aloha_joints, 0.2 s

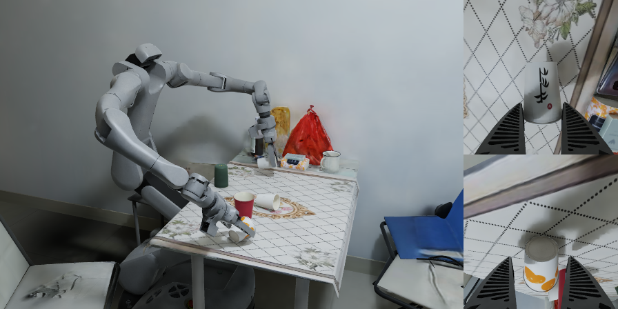R joints -7 -76 -98 -87 -135 -4 -41, 510 -255 39, 27 62 -74, -93 35 -5, 105. L joints 40 75 35 -102 43 -58 -63, 481 377 87, 24 1 -97, -14 99 -2, 75. Camera 958 -1612 868, -32 88 -34, 94 34 0
[0.696, 1.304, 0.608, -1.774, 0.745, -1.013, -1.102, 0.62, -0.120, -1.330, -1.710, -1.524, -2.358, -0.066, -0.720, 0.87]

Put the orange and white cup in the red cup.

[0.696, 1.304, 0.608, -1.774, 0.745, -1.013, -1.102, 0.59, -0.126, -1.330, -1.711, -1.527, -2.352, -0.072, -0.714, 0.90]
